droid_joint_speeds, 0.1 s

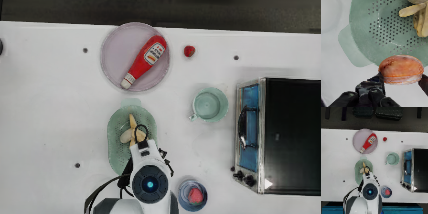R joints -5 -11 9 -160 2 142 -61, 342 21 159, -9 -1 -100, 91 -42 -7, 47. Camera 509 24 1058, 4 -3 -100, 2 -100 3

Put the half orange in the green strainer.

[0.01, 0.02, 0.01, 0.02, 0.00, 0.02, 0.01, 0.91]
